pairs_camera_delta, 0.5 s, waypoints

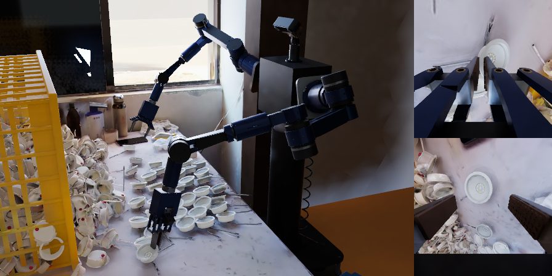R -364 -17 2269, -40 91 -6, 84 40 36, 74. L -163 335 1376, -24 95 18, -73 -5 -68, 7. Camera 845, 0 -94 -34

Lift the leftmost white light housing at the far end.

R: position x=+0 y=+0 z=+0 grip=+1 | L: position x=-1 y=-46 z=-17 rotation rx=+0.0 ry=-0.1 rz=+0.1 grip=-5
